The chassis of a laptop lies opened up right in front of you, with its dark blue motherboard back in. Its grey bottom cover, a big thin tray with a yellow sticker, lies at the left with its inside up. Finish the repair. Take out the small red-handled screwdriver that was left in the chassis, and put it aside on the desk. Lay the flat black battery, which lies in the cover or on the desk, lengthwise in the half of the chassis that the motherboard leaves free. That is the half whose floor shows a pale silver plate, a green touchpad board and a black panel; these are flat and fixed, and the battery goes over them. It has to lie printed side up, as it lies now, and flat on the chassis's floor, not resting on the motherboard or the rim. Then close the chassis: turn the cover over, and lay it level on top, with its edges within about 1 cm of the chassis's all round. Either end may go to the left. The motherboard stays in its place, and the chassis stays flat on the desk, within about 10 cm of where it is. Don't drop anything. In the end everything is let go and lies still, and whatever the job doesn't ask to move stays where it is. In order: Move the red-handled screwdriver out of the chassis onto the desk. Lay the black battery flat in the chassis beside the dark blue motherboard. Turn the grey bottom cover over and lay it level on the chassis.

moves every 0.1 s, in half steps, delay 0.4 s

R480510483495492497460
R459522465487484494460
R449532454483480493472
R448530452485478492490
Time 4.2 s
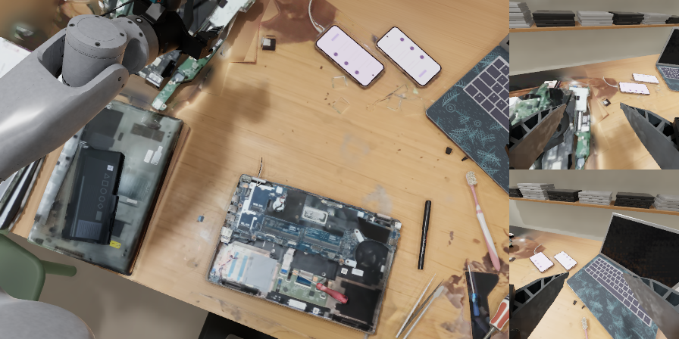C576 R612689318510555583599499489082e603642186 L476696368551559563579497439083e394649267

R450530451485478492500
R473520469490488495500
R472520471490488495500
R457526459487482492500
R446530452485480492500
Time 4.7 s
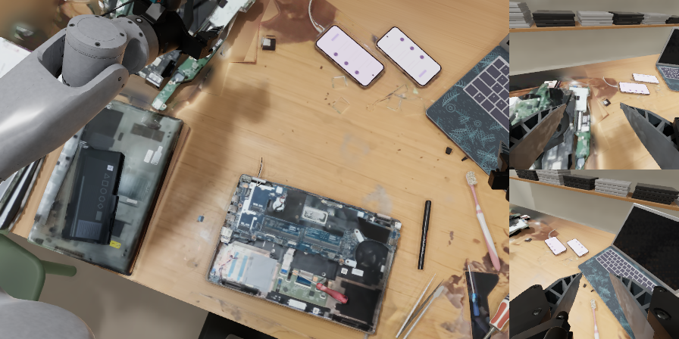C576 R600694309500563578600493505041e604638182 L476696368551559563579497439083e394649267

R469520470490488495500
R469520470490488495500
R457526459485482494500
R446530452484478495500
R472518471491488497500
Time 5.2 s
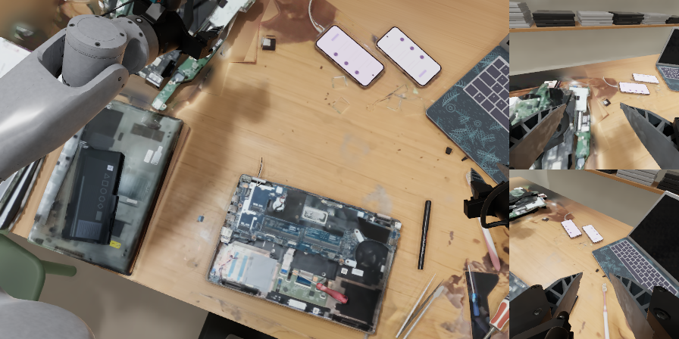C576 R590699301493570571597489520041e604635180 L476696368551559563579497439083e394649267

R470516472492488494500
R457524459487482492500
R444528453484480495500
R470516474491488497500
R468514475492486496500
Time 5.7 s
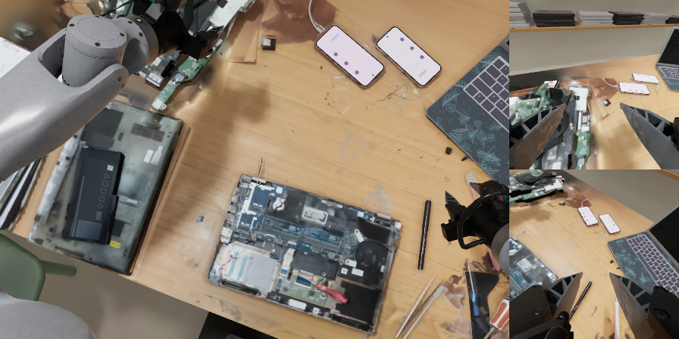C576 R581705292488577562593487534041e604634179 L476696368551559563579497439083e394649267

R456522464489482493500
R443526456485480494500
R462514475491488497500
R463514476492486496500
R455522464489480493500
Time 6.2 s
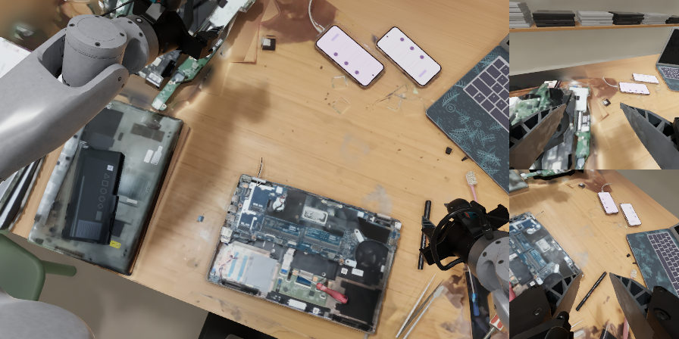C576 R571710283484584551586487549041e604634179 L476696368551559563579497439083e394649267

R443526456485478494500
R465512476491488497500
R463512476491488499500
R455520464488482496500
R441526456485478494500
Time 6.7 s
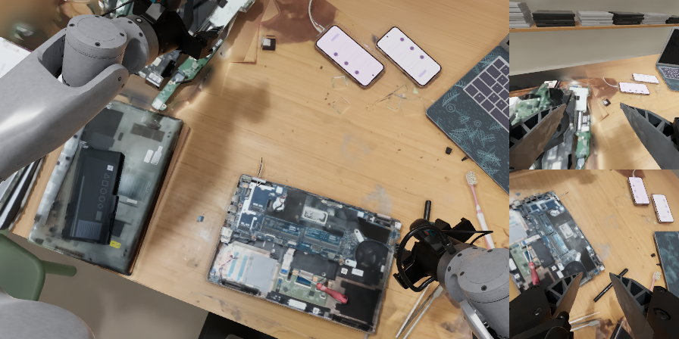C576 R560716273482590539577488563041e604636181 L476696368551559563579497439083e394649267

R463514476492486496500
R461512477493486498500e502504525
R460520467489484493500e501508534
R456518468489482493500
R463512478492486496500
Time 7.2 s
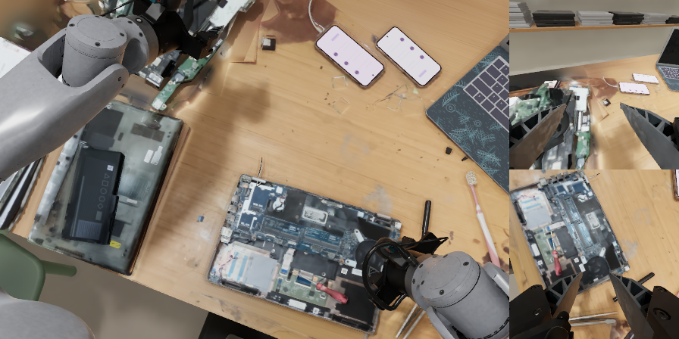C576 R550721265481595526566492574041e603640185 L476696368551559563579497439083e394649267

R472508484495488497500
R479506488496488495500
R481506487495490497500
R485502494497492497500
R488504496499496496500
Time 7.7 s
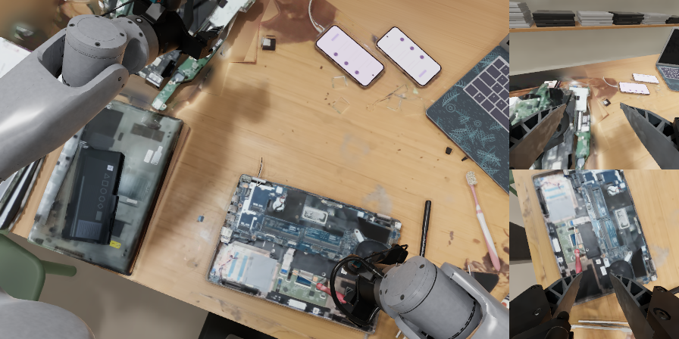C576 R540726257482597516557497582041e604641193 L476696368551559563579497439083e394649267

R491504497499494496500
R489502493497494499500
R491504492497496499500
R491506492497496499500
R494502496
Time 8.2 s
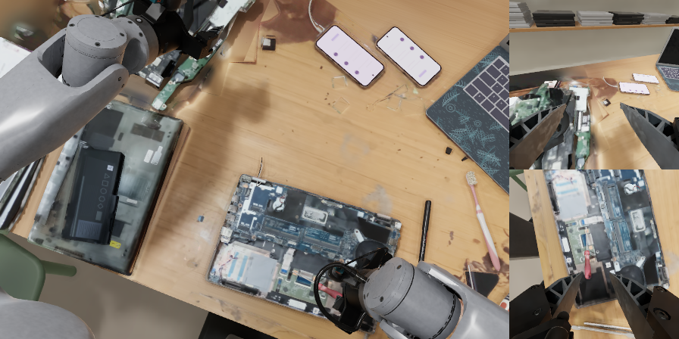C576 R536728254484598511551499586041e604637201 L476696368551559563579497439083e394649267

hold
hold
hold
hold
R495524497
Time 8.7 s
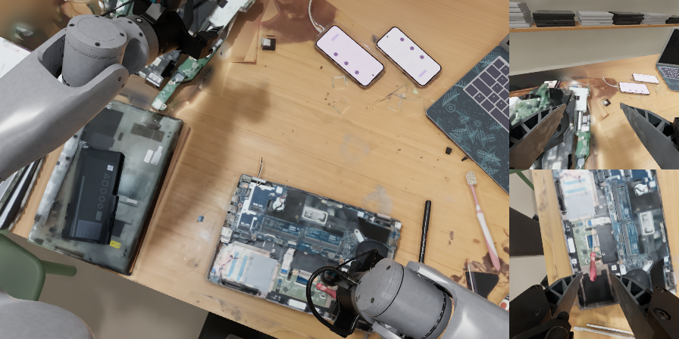C576 R534729252484598509548500588041e604637205 L476696368551559563579497439083e394649267

R492546496500498500500
R490552489e490512527
R491548490e491508530
R497534499
R498526501
R500516500500498500460
R499508496500498500460
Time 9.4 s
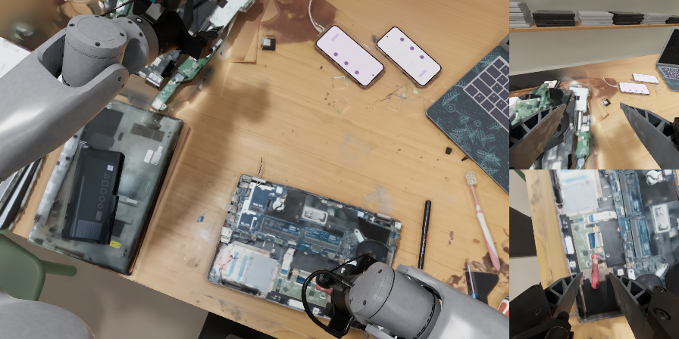C576 R533737251484598508548500588041e603639208 L476696368551559563579497439083e394649267

R497502499500500500474
R498500501500500500489
R497500499500500500489
R499500498500500500489
R499484498
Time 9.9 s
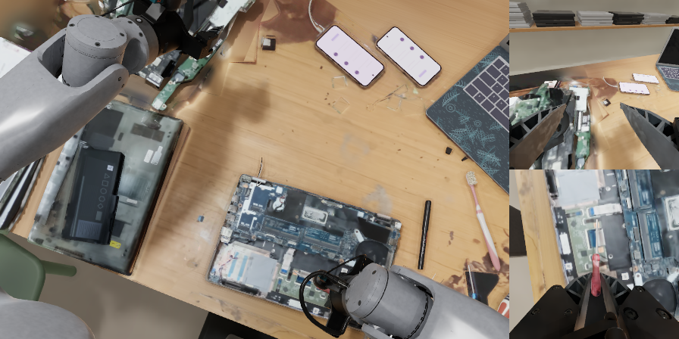C576 R533741251485598508547500588012e602640210 L476696368551559563579497439083e394649267

R499466498
R501450504e510464505
R502444506e511456507
R506464511
R504488507
R504498501
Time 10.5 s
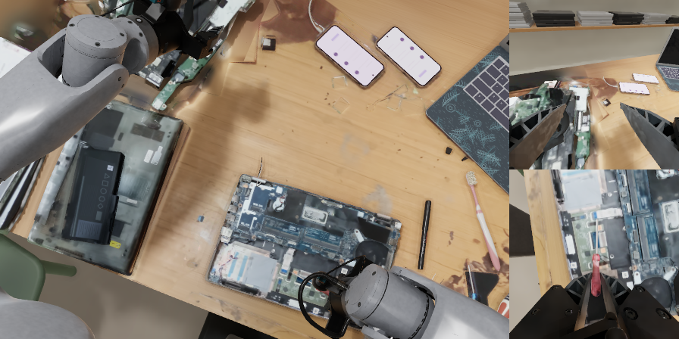C576 R532737250484598507547501588012e602639210 L476696368551559563579497439083e394649267

hold
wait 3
R499494528 L497502497501506502460
R495490556 L494504494499510504460
R493490580 L486506496500512506460
R491492581e477476571 L485506494500516506460
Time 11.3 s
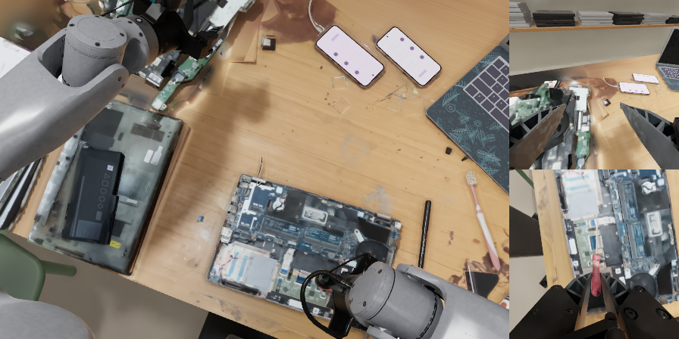C576 R532731251484598508547500588012e604634210 L476696368551559563579497439083e394649267

R490494579e474468574 L484506495500516506464
R498494558 L487502500499510504482
R495498554 L489504497499510504500
R492502564 L487506494500516506500
R490502579e462476563 L483508493501518508500
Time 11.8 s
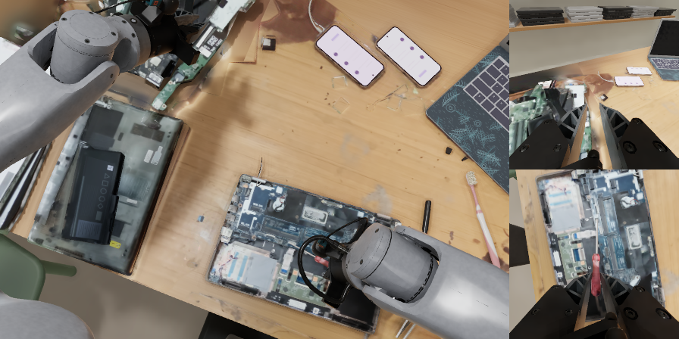C576 R531730265484598507548501588012e600631221 L474698365555562556571500430009e392646267

R491500556e471470552 L487504498502510506500
R497498556 L489504497499510504500
R495502567 L487506492500518506500
R492502578 L484504495501518508500
R490500554 L487504498499510504500
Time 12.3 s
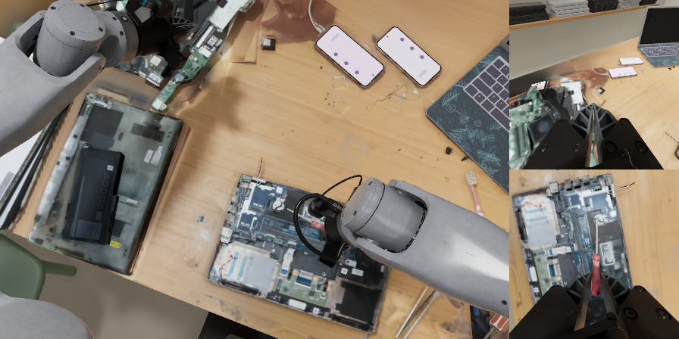C576 R530730280484598508548501588012e594627234 L471699363559565548561503421000e392643268

R490500554e463484540 L489502497501512504500
R490504566e452484545 L485506492500516506500
R495502580 L484506495500516506500
R492502553 L489504497499512504500
R491514549 L491504497500512506500
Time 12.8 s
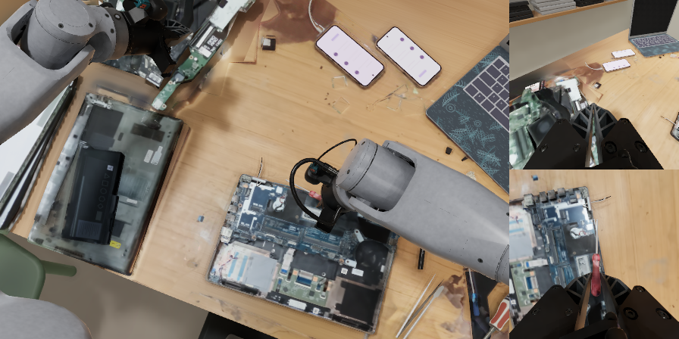C576 R529731294484598508548501588012e586625243 L469701361562568540550505413000e392642270

R489528556 L489506493500518506500
R490534560 L489506491500520506500
R490538541 L482508491501522508500
R492544528 L481510487499528511500
R493540511 L479512488499528511500
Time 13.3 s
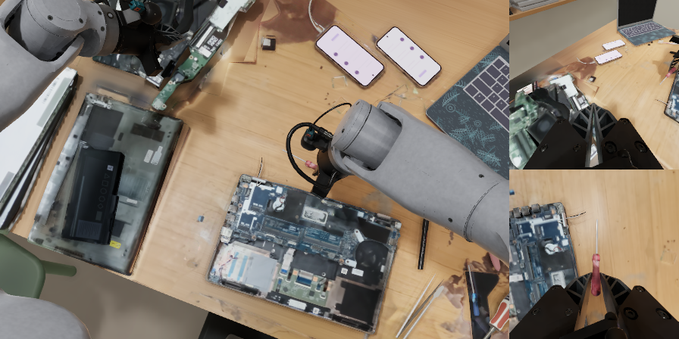C576 R528732309484598508548500588012e576625251 L466703359563572530536507407000e392641271

R494532502 L482510489501528508500
R495518497498498501519 L481510487499530511500
R495508497500498500519 L482510489499530511500
R496486499500500500514 L484508490499526509500
R496472499 L485508492499522509500
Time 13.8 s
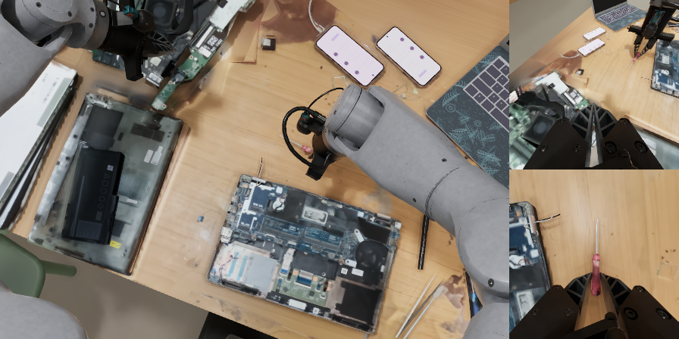C576 R527741318485598509547500588012e566632256 L461706355562577514511509401000e395640275

R499472504 L491506497500514506500
R499476504 L497502499501508502500
R498480501 L497502497
R499480503 L497502499501504502500
R499482503
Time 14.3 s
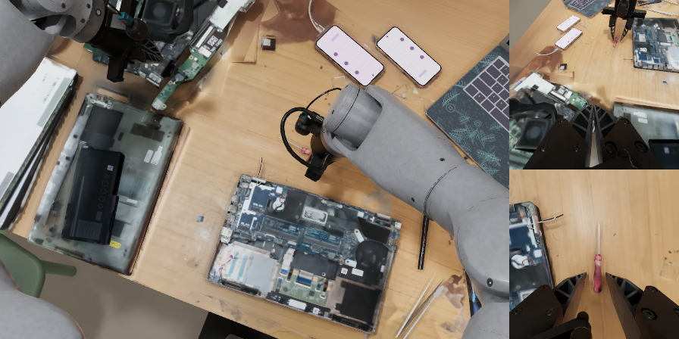C576 R526740317485599508547500588029e566631256 L456709351556583499487508401000e400640279

R499482503 L500500500500504500500
R499484503 L499500498
R499484503 L497500499501502502500e499488504
R499490503 Le499488504
R499494503
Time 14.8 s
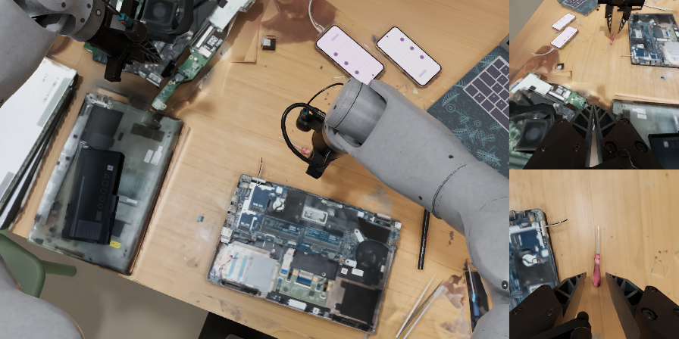C576 R526735317485599508547500588029e568628256 L455709351555583497482508402000e400640280

hold
hold
hold
hold
R474488492499508504471 L494504496499510503500
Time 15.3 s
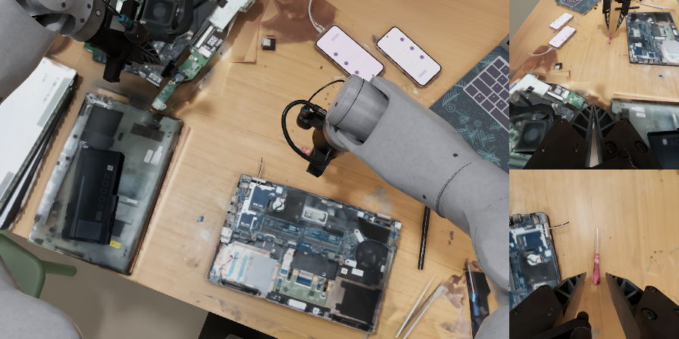C576 R526733317485599508547500588029e568626256 L455709351554584496481508402000e401639280

R450478483497516509471 L491508490500518506500
R437474476496518512485 L489508493500518506500
R437476475493520511500 L489508491498520507500
R434476473493520511500 L487508492499520509500
R459486484496510508500e499490503 L496504495499510504500
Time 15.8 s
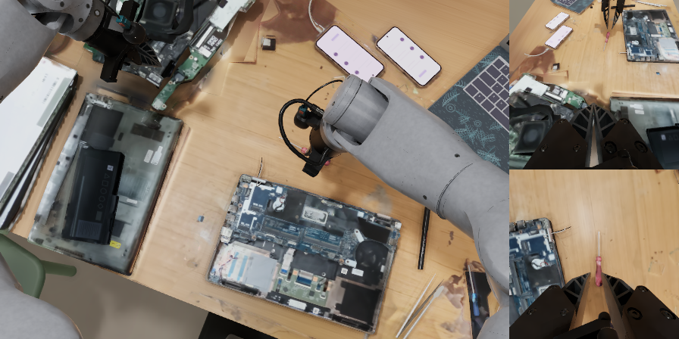C576 R523731316483598508551502586008e569626255 L454710350553585493476508403000e401639281

R460486482497510509500e497486503 L494504494499510504500
R452476482498518507500 L488508489500518506500e511484513
R435472475495520510500 L488510489500522506500e514482516
R458486482496510508500e493488504 L488506496500512506500
R458486482496510508500e489478510 L492504496498512507500
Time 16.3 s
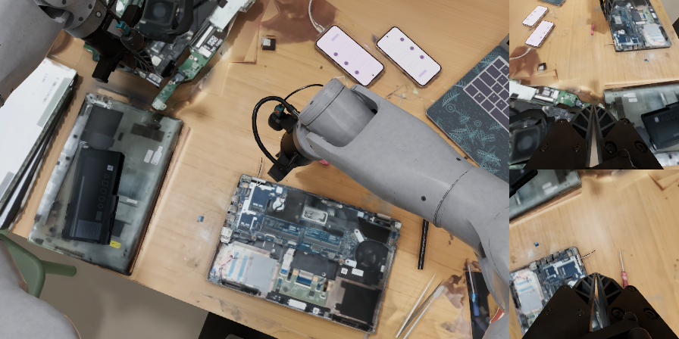C576 R509726311475597506563511577000e571627255 L451712348547587486462505408000e404639283

R450476483496516506500 L489506491498518507500
R434472478495518510500 L491508490500520506500
R457484485498510507500 L492506494499512504500
R456486483498510507500e488484508 L492506494499512504500e509482510
R443478479495518510500e484480509 L487508492500518506500e510478511
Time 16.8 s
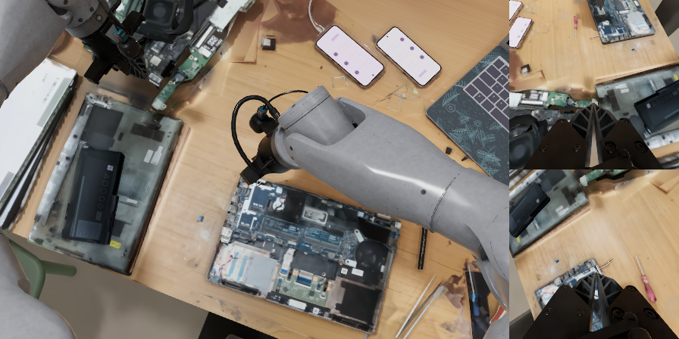C576 R497719307470595507574519565000e570625255 L448714345538590478447502415000e407636286

R437472476496518508500 L480508490499522511500
R460482486497510505500 L492504494500514506500
R456482483498510507500 L494504496500512506500
R445478480497518509500 L489506491498518507500
R432472472496518512500 L488508489498522507500
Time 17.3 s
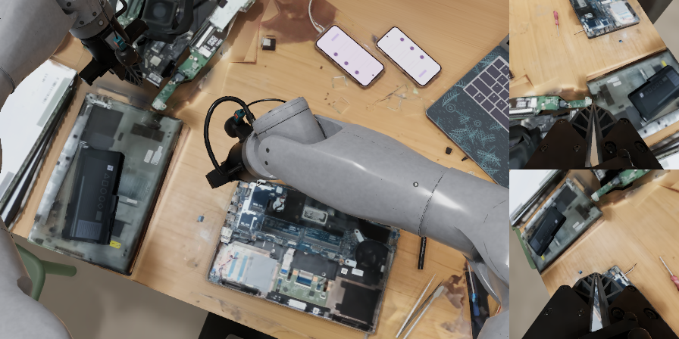C576 R484714302463593508581527551000e568624256 L444716343530592473434499425000e409634288

R456484481496510508500 L492506494499512504500e507480508
R456484481496510508500 L492506494500512506500e505476509
R444480478494518508500 L480506492501520510500
R431474470493518511500 L488506489501522508500
R453484480496510508500 L494504494499512504500
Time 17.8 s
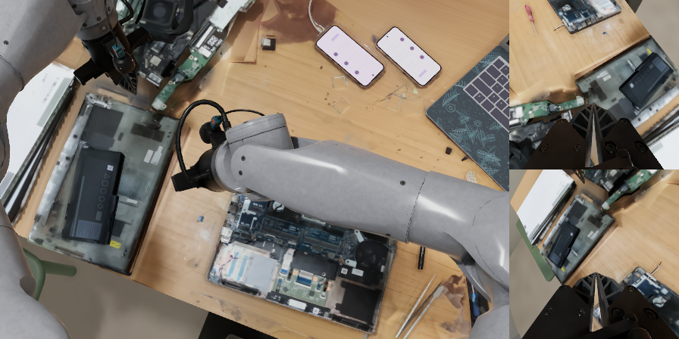C576 R471708298458590511585535538000e565624258 L442717340520593468424495436000e411634289

R455484479496510508500 L494504494499512504500
R444478478495518510500 L489508491498518507500e509480510
R431474470496518512500 L487508487499522509500e512476511
R455486479496510506500 L488502496501514508500
R454490475494512508500 L489504493500516506500
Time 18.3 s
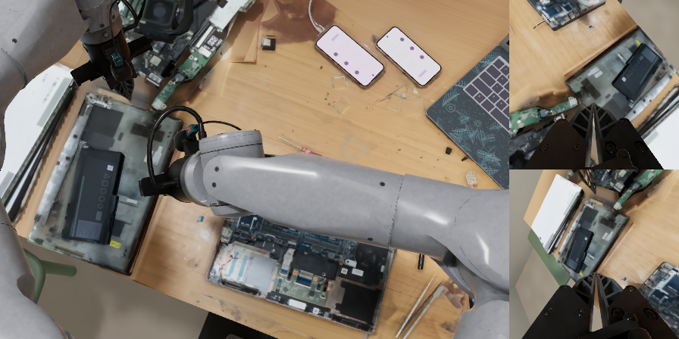C576 R459702294453587514587542525000e561626259 L439719338510594466416490447000e412631290

R441488475494522513500e469542502 L486508490501522508500
R439490468493518511500e466544501 L490508489500520506500
R438502466492520513500 L485508488498524507500e509480508
R434510465492526515500 L479512486499528511500e511476509
R452510469493516511500 L485506492499520509500
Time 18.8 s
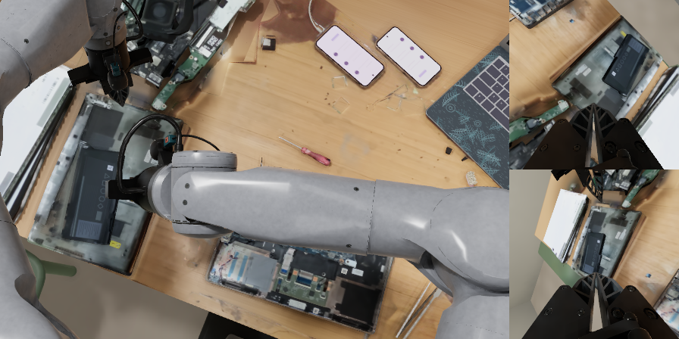C576 R447698290449584520586550508000e555629260 L435721336498594465409484461000e414628292

R457526466495502504500 L491504492498516507500
R455542473 L487506492501520508500
R448550464498500501500 L487508487498522507500
R458556468e457548485 L488508489498520507500e506486504
R467566471e466552480 L486510490501520508500e508482506
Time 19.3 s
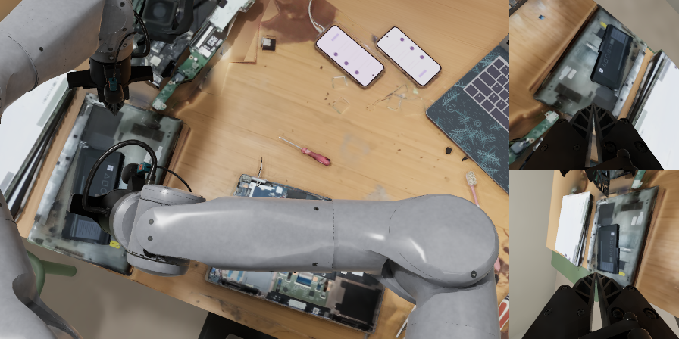C576 R434698283445580524580559491000e547639260 L431723333485593466405477480000e415625293

R474572471 L487508492501522508500
R482544478 L494504494499514504500
R486544482 L493508492499512504500
R482556485 L486514490500514506500
R485564480e478548471 L485516486497514505500
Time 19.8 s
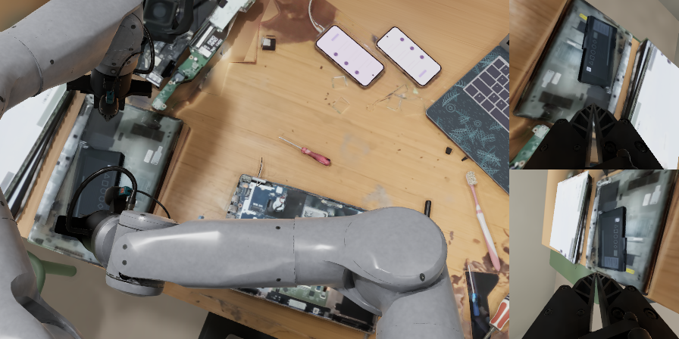C576 R424712278444579525580559490000e538648257 L427726331472591470405470498000e415623293

R488548483e484544471 L487514487497510503500
R489540480 L487520487e503498501
R491534486 L485524486e500498500
R492528488 L484518490
R492522490 L491514492
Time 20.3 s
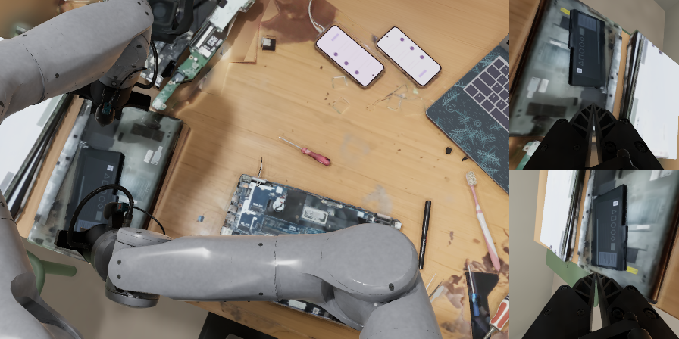C576 R421724274445579525580559491000e533656253 L425728329465590473406466511000e415623293

R493518492e492524482 L491514490
R493516492e493526479 L491512492
R495518491 L491512492
R498518494 L492512494
R496516495 L492512494
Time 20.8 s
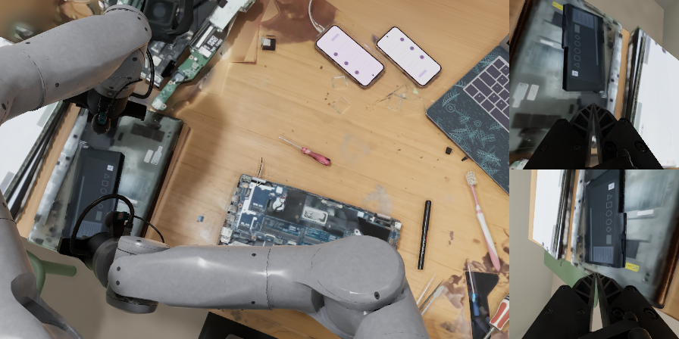C576 R419731272445580524580559490000e531660250 L422733326464590474407466512000e415624293

R496510493 L494508496
R496504495e497510491 L496504499
R497500497e499510492 L498502501
hold
hold
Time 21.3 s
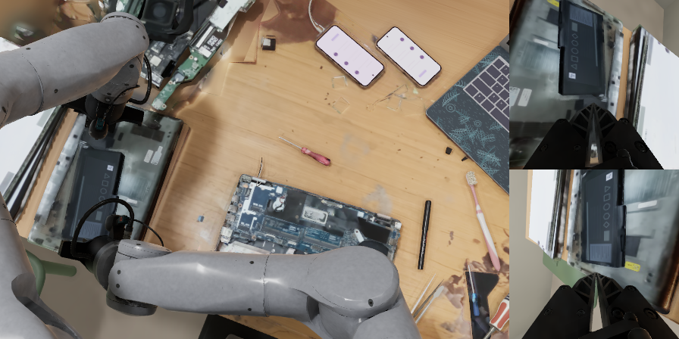C576 R418735271445580524580559490000e530664247 L420735325464589473407466512000e414625292

hold
R497506499 L504504499
R494510500 L509508497
R490508501 L511510496
R489508499500502500500 L511510496
R491506499e492516484 L509506495
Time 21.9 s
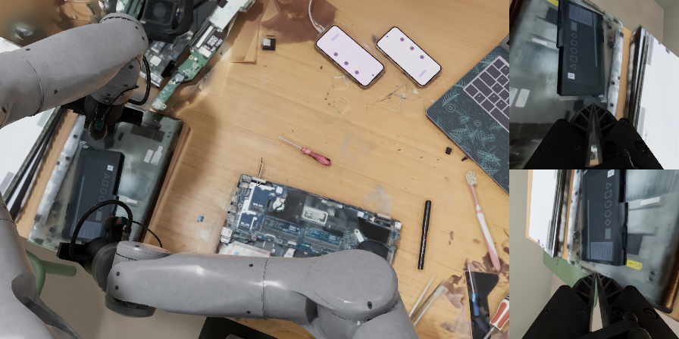C576 R418735271445580524580559490000e529665246 L420736325464589473407466512000e414625292

R495508497e496518482 L505508496
R497512499 L503512495
R501514504 L501514496
R501512502 L501514497
R498512501 L501514497
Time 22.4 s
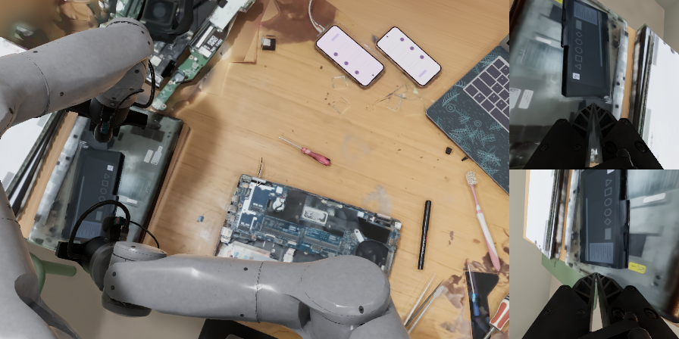C576 R416737271445580525580559489000e527667244 L422738324464589473407466512000e415627293

R498510501e497514484 L501510497e512498504
R498506501e499514484 L499506498e510494505
R499506498 L499502503
R500506500 L501502502
R501504502 L501502502
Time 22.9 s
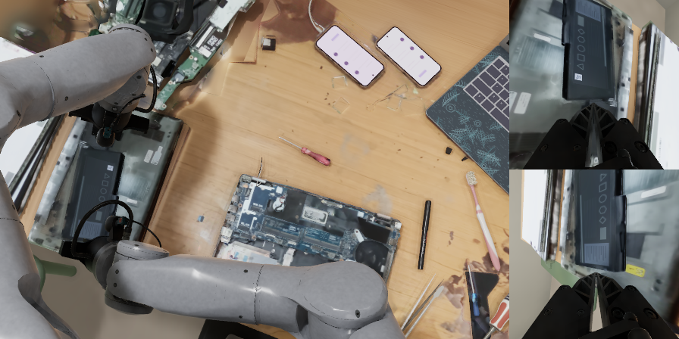C576 R417741272445580525580559489000e527668243 L422741323464589473407466512000e416628293

R498502501 L500504500
R497502499 L500504500
R497502499e500512487 L500504500
R497502499e499512485
R499506498 L500504500
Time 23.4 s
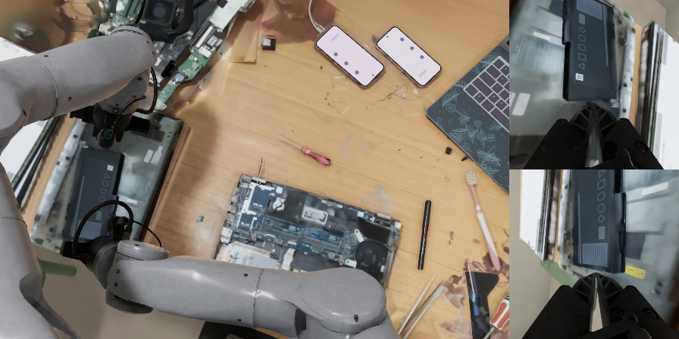C576 R417742272445580525580559489000e526670241 L422742323464589473407466512000e417628293

R502506499 L500504500
L500504500e510494505
R500502500 L502504499e510492505
R500500500 L500500500
hold
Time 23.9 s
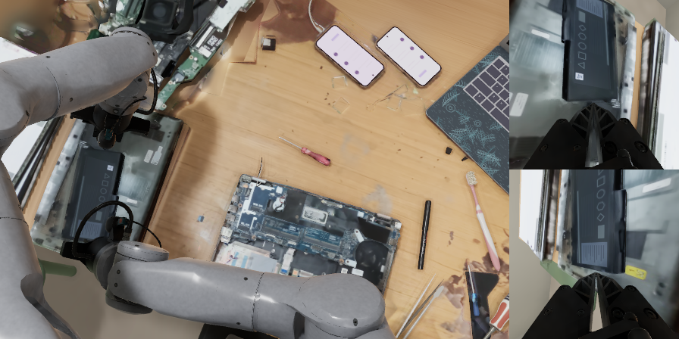C576 R417743272445580525580559489000e526672239 L422743323464589473407466511000e418628294

L500498500
L500496500
L500498500
L500498500
hold
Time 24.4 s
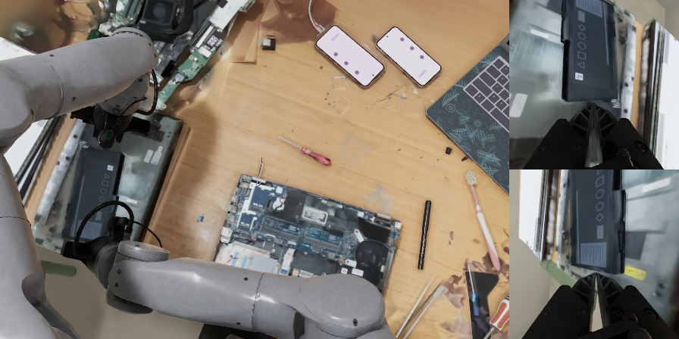C576 R417743272445580525580559489000e526672239 L422743323464589473407466512000e419628294

hold
R500502500
L502498499
R500504500
R498504501
R500504500
R500500500
hold
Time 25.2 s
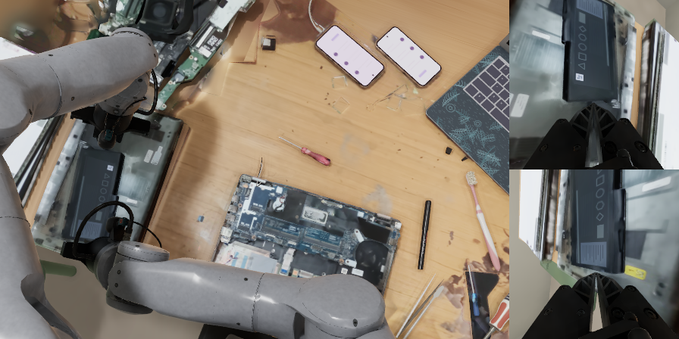C576 R417743272445580525580559489000e526672239 L422743323464589473407466512000e419627294

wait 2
R501500504 L499500496
R501498508 L500498494
R502498514 L498498488
R502498520 L498500482
R502498520 L496498482
R502496520e498504494 L499496484
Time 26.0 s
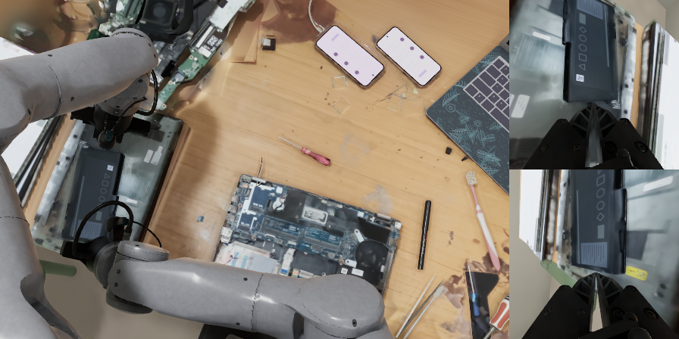C576 R416743272445580524580559489000e526672239 L422742322464589473407466512000e418627294

R504490526e501504496 L498494482
R505486528 L498492475
R507478529 L499484477
R507468527504504501500 L499478477494500500500
R509464528504504501500 L501476479493500498500
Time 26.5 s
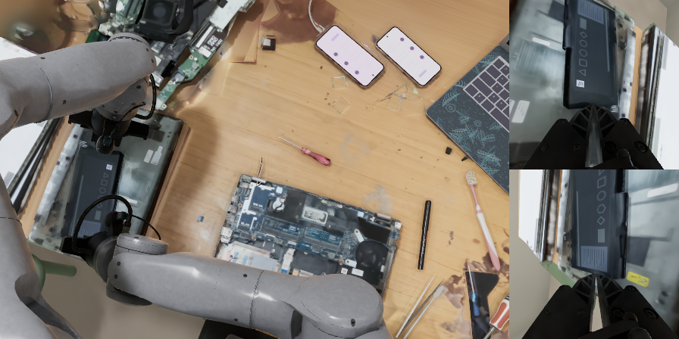C576 R416743273445580522580558490000e525672239 L422741321464590475407465511000e416625293

R510464530504506501500 L502474480495502497500
R510476530506506500500 L500486481e497484499
R510488530506506500500e506502498 L500500481494500500500e505492503
R511496528504506501500e503504497 L500506481494500500500
R509498528504506501500 L499506479494500500500
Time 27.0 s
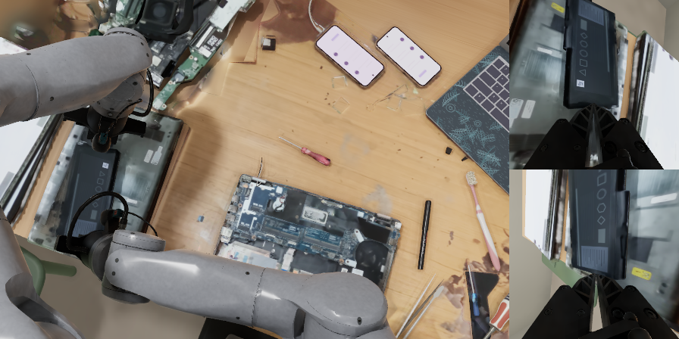C576 R416738273444580521580559490000e526671239 L422736320464590476407465510000e413621292

R509498527504506499500 L499508479494500500500
R509496527504506499500 L499508479493500498500
R509496527504504501500 L499508479493500498500
R507496527504504501500 L499508479494502500500
R509496527504506501500 L499508479494502500500
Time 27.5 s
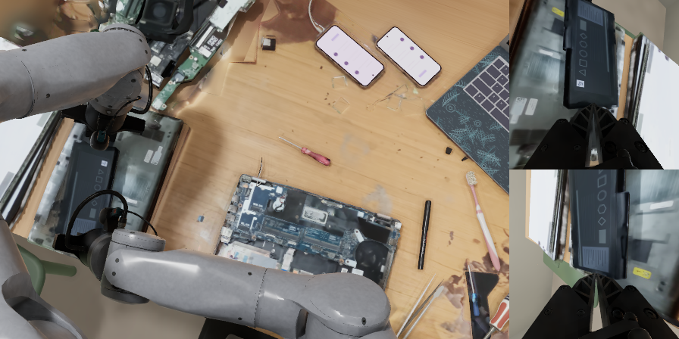C576 R416735274444580522580559490000e527671239 L422733320464590476407465510000e413619292

R509496527504506499500 L499508479494500500500
R509496527504506499500 L499508479494500500500
R507496527504506501500 L499508479494502500500
R503498508 L497502492
hold
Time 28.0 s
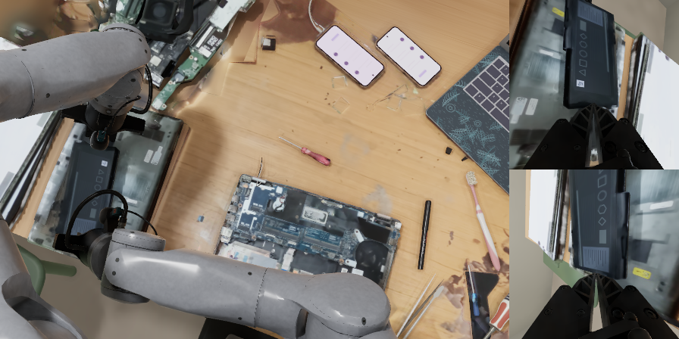C576 R416735274444580521580559490000e527671239 L422733320464590476407466510000e413619292

hold
hold
hold
R499502484507506496500 L499502511
R498506467516514491500 L501506521500502500500
